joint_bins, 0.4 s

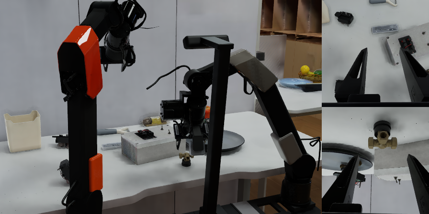R joints 76 118 -94 67 -31 -89, 161 -31 76, 49 -13 -86, 25 97 0, 64. L joints -48 91 -122 76 30 -25, 255 176 322, 75 -12 -65, -17 -99 -1, 43. Camera -902 494 528, 89 -36 -26, -38 -93 0

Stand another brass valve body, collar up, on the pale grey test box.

121 129 147 104 129 119 173 128 128 128 128 128 128 120
